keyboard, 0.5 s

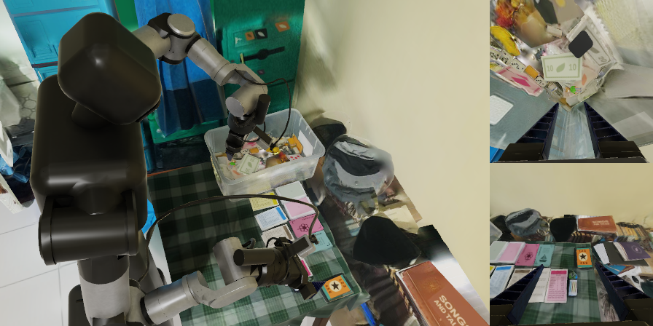R 185 1005 462, 75 56 34, 41 1 -91, 103. L -37 1033 880, -13 99 5, -36 0 -93, 52. Camera 1123, 0 78 63, 100 0 0

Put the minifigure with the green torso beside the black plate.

L> d2 f26 s4 e2
